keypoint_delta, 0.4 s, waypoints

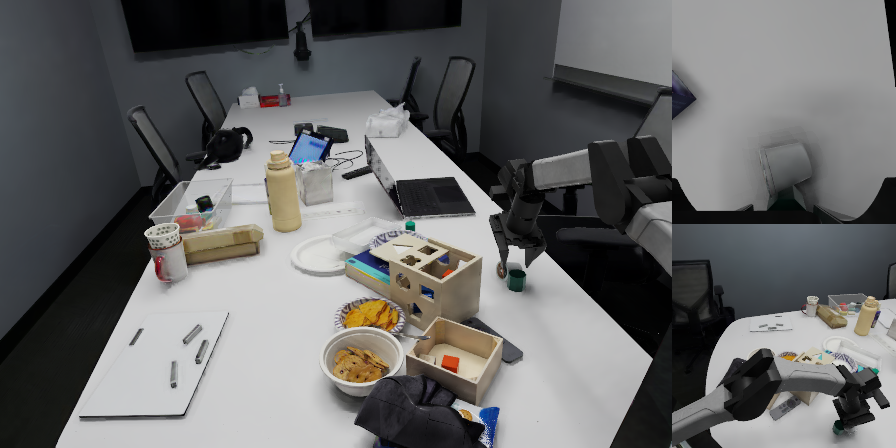R 377 558 898, 1 91 42, 100 0 -2, 52. Camera 618, -3 42 91, 100 8 0

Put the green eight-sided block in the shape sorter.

R501519494524504488474504489
